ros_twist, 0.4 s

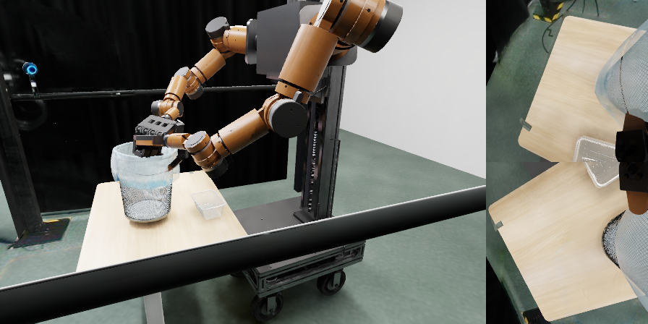R 603 -83 241, -4 -2 -100, -95 -31 5, 1, tips -86 -80 141, -87 -94 123, -63 -106 110, -38 -89 36, -19 -109 35. L 623 57 242, -4 4 -100, 84 -54 -5, 0, tips -85 80 141, -87 93 121, -63 104 105, -38 89 36, -18 109 35. Base. Camera 774 1145 659, -39 -86 -34, -91 41 0

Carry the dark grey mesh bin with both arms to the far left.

right_twist: {linear: {x: 0.000, y: 0.000, z: 0.000}, angular: {x: 0.00, y: 0.00, z: 0.00}}
right_gripper: {position: 0.000}
right_thumb: {thumb_x: 0.000, thumb_y: 0.000, thumb_z: 0.000}
right_index: {index_x: 0.000, index_y: 0.000, index_z: 0.000}
right_middle: {middle_x: 0.000, middle_y: 0.000, middle_z: 0.000}
right_ring: {ring_x: 0.000, ring_y: 0.000, ring_z: 0.000}
right_little: {little_x: 0.000, little_y: 0.000, little_z: 0.000}
left_twist: {linear: {x: 0.000, y: 0.000, z: 0.000}, angular: {x: 0.00, y: 0.00, z: 0.00}}
left_gripper: {position: 0.000}
left_thumb: {thumb_x: 0.000, thumb_y: 0.000, thumb_z: 0.000}
left_index: {index_x: 0.000, index_y: 0.000, index_z: 0.000}
left_middle: {middle_x: 0.000, middle_y: 0.000, middle_z: 0.000}
left_ring: {ring_x: 0.000, ring_y: 0.000, ring_z: 0.000}
left_little: {little_x: 0.000, little_y: 0.000, little_z: 0.000}
cmd_vel: {linear: {x: 0.006, y: 0.049}, angular: {z: 0.086}}
